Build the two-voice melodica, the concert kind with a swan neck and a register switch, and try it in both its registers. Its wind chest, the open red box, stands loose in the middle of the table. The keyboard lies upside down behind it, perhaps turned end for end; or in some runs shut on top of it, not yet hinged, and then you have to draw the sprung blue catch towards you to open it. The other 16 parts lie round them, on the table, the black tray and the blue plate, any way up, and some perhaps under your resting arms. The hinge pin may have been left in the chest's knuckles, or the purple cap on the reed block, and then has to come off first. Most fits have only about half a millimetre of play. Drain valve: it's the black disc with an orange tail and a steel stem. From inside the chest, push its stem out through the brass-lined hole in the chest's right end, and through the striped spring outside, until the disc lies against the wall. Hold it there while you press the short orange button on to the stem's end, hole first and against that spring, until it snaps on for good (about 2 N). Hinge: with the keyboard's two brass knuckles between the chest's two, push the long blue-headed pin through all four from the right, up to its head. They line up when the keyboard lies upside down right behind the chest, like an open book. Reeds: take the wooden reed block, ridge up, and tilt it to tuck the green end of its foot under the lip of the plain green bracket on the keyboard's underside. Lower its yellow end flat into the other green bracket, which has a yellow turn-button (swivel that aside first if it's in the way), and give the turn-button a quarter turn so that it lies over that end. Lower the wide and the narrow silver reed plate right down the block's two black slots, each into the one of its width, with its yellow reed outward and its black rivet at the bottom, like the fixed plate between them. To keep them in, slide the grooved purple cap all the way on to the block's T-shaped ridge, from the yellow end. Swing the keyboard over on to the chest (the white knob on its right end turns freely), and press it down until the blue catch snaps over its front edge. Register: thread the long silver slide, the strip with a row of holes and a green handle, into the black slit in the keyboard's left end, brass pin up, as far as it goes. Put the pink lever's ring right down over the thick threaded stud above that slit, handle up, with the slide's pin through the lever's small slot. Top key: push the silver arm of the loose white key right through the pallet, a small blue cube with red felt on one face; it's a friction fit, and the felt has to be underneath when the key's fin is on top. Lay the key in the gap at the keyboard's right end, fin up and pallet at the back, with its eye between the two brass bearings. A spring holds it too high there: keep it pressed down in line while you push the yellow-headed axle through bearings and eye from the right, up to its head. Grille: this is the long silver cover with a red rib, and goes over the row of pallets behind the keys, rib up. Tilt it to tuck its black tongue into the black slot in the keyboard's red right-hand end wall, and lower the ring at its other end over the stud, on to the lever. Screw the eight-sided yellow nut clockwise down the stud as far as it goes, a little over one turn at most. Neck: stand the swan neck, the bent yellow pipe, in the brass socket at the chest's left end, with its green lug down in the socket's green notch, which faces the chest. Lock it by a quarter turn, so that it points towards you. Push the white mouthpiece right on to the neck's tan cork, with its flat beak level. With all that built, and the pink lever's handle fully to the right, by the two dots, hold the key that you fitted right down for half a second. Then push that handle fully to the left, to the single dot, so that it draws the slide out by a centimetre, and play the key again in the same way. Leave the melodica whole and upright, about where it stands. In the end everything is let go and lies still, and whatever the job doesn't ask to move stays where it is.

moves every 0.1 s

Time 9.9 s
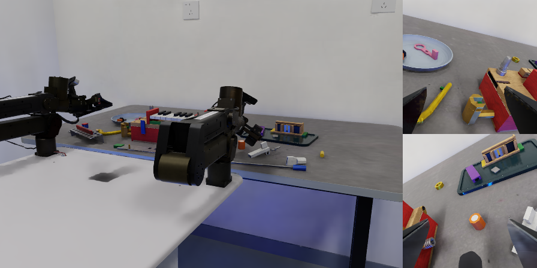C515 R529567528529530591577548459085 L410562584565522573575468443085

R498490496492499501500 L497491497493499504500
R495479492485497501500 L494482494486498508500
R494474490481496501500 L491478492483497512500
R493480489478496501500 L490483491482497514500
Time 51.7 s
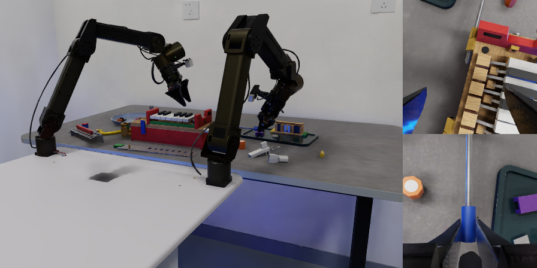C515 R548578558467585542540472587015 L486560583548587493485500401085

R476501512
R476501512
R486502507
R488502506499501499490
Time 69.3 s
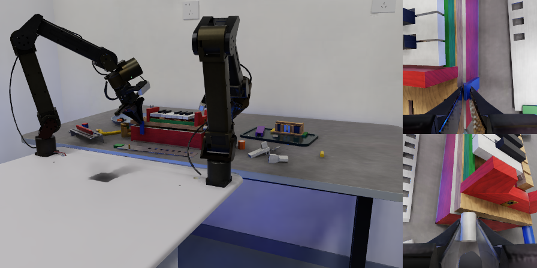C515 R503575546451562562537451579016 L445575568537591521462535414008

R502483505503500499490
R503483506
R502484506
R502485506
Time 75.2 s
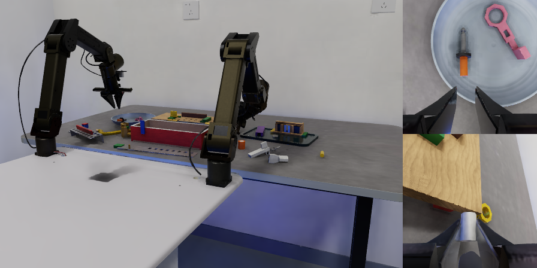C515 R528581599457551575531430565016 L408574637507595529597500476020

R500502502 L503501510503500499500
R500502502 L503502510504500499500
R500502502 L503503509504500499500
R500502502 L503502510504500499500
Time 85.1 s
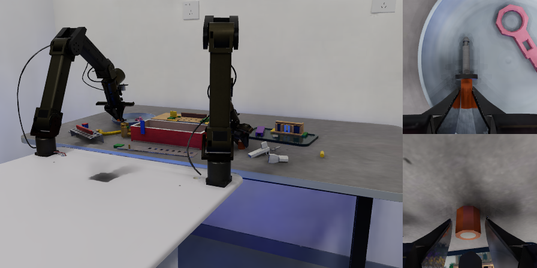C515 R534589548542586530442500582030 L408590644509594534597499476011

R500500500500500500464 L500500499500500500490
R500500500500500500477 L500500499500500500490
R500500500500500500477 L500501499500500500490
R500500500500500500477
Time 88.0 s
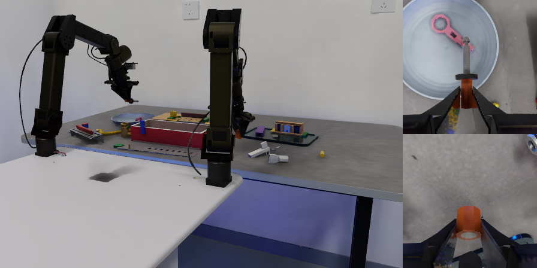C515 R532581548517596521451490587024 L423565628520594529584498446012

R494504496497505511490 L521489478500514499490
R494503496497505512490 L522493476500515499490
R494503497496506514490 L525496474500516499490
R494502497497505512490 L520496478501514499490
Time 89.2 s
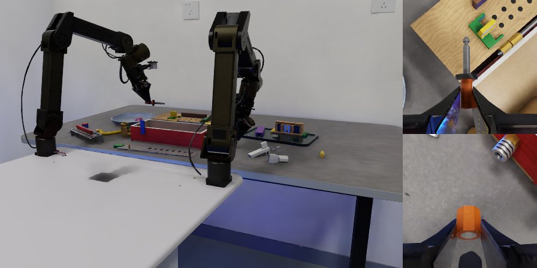C515 R528583548479597513475482595024 L449563602536592513541497409012

R493501497497506512490 L521497479501514498490
R493501497497506512490 L523497477500514497490
R492501497497507513490 L526497475500516497490
R493501497497507512490 L522496479501514497490
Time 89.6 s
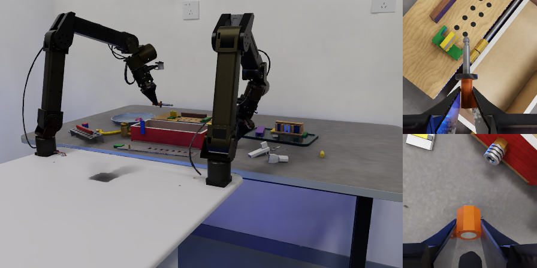C515 R527584548467593513485481597024 L457563593540592506523496403012

R492501497497507512490 L523496477501514497490
R492501497497507513490 L526496475501516497490
R493501497497506512490 L522497479500514497490
R493500497497507512490 L523499477500514496490
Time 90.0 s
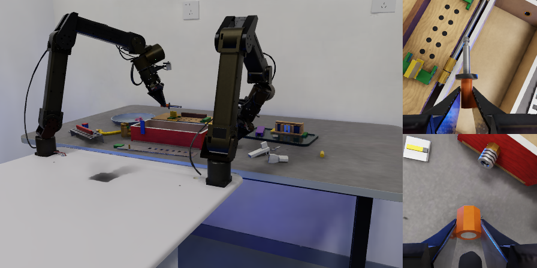C515 R526584548456589514495482598024 L465563584542591499505497400012

R492500497497508514490 L526500474500516496490
R492500498497507512490 L523499479500514497490
R493500498497507512490 L523503477500514496490
R493500498497508513490 L523509475500515496490
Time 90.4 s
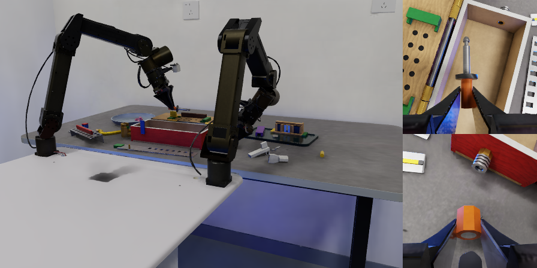C515 R525585548446583517505483598024 L474565576544589492487497401012

R492499497497508513490 L522511477500514497490
R493499497498508512490 L521515477500514497490
R493499498498508513490 L522517478500514496490
R493500499498507512490 L521517480500512496490
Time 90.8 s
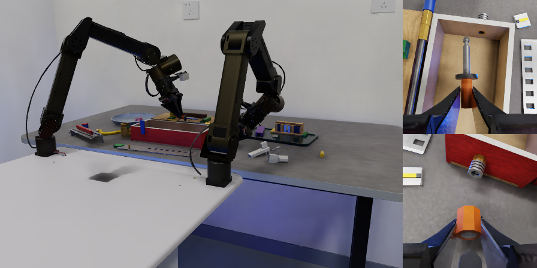C515 R523585547438575521516486598024 L482572568544588485470498405012

R493499499498508514490 L516519484500510497490
R493499499498510515490 L512519488500508497490
R494499499498508512490 L508513492499505498490
R495499500498507511490 L505511495499503498490
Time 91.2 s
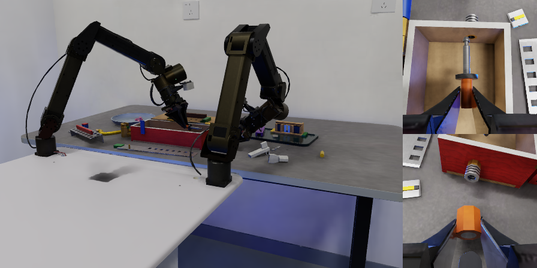C515 R522586547430566526527491596024 L485579564544588481462499407012

R495499501499507511490 L504511496
R494499500498507511490 L503512497
R496498500499505508490 L503506497
R496498500499505507490 L502504497
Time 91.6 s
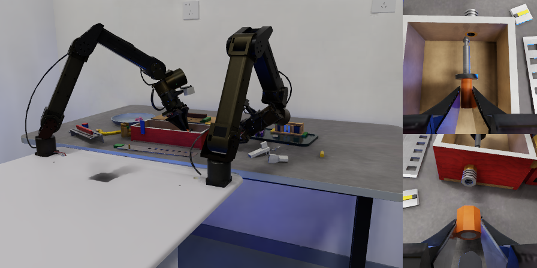C515 R521586547426560530534494594024 L486583564545587481462500408012

R496498500499505507490 L502505497
R496498500499505507490 L501507497
R497498500499505507490 L502507498
R497498500499505507490 L502507498
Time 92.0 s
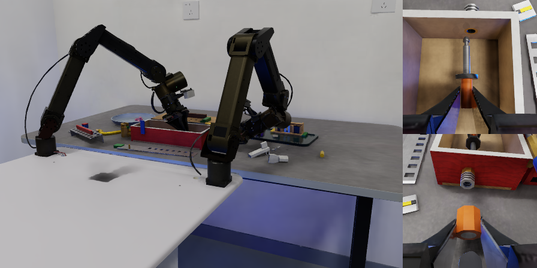C515 R521586547424556534539496592024 L486586564545587481462500408012

R497499500499504507490 L501506498
R497498500499503506490 L501503498
R498498500499502504490 L501500498
R498498500499501503490 L501499498
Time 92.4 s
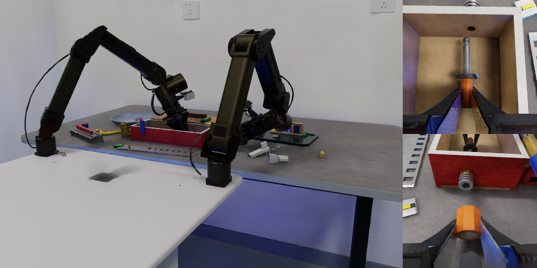C515 R520586547423553536541498591024 L486587564545587481461500408012

R498498500 L501499497
R497498499499501502490 L501499497
R497498499499501503490 L501499498
R498498499 L501499498
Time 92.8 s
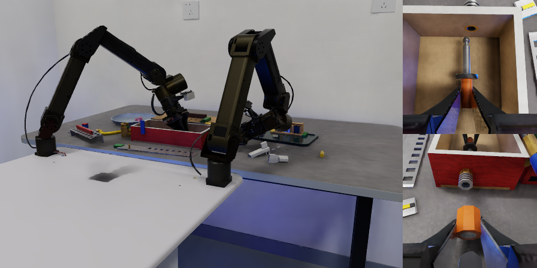C515 R520587547423553536541498591024 L486587564545587481461500408012

R498497500 L501498498
R497498499 L501499497
R497498499 L501499497
R497498499 L501499498
R498498499 L501499498
R498498499 L501499497
R498498499 L501499498
R498498499 L501499498
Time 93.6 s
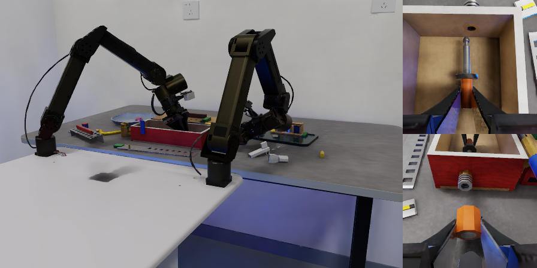C515 R520586547423552536541498591024 L486587564545587481461500408012

R498499499 L501499498
L501499497
L501499497
L501499498
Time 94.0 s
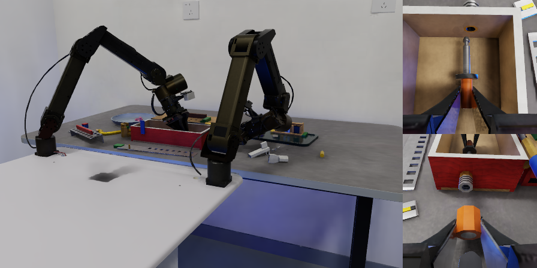C515 R520586547422552536542499591024 L486587564545587481461500408012

L501499498
L501499498
hold
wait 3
R498500500
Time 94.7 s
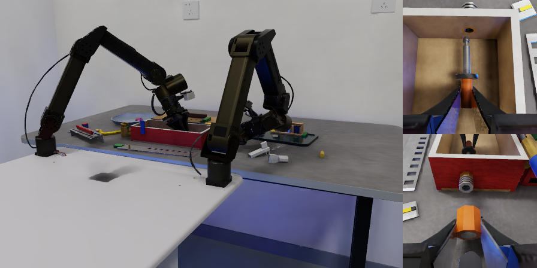C515 R520586547422551536542500591024 L486587563545587480461499408012

R495500501 L501499499500501499490
R495500502500501499490 L501499498
R494499504 L501499498
R495499504 L501500498500502500490
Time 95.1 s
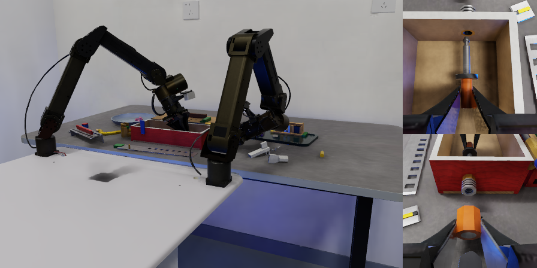C515 R518586547422552536543501590024 L487587563546586479460499408012

R495500503501501499490 L501500498
R497499503
R499499503
R500499502
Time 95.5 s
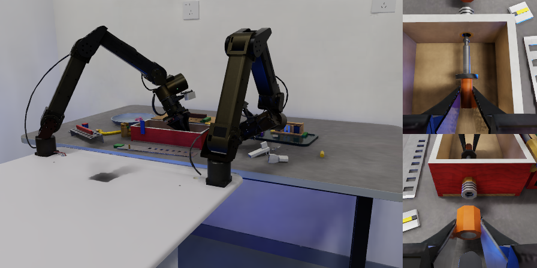C515 R516586547423552537544501590024 L487587562546586479459499409012

hold
R501499502
R501499502
R500499502
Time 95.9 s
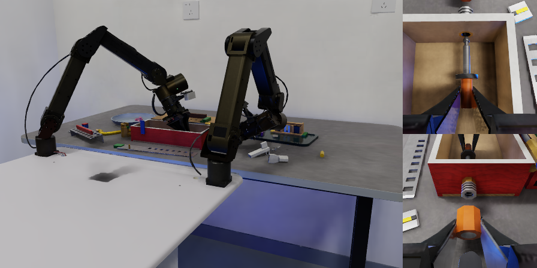C515 R516586547423552537544501590024 L487587562545587479459499409012

hold
hold
R501499502
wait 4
L502500499
L504500499
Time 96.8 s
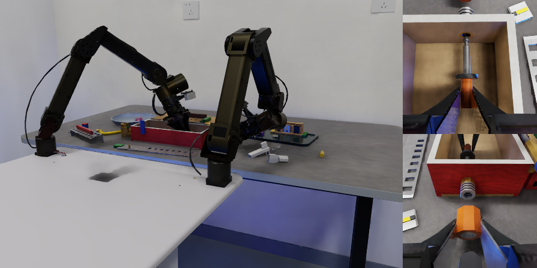C515 R517586548423552537544500590024 L487587562546586479459499409012

L505500498
L504500498499500500490
L505500497
L505500497
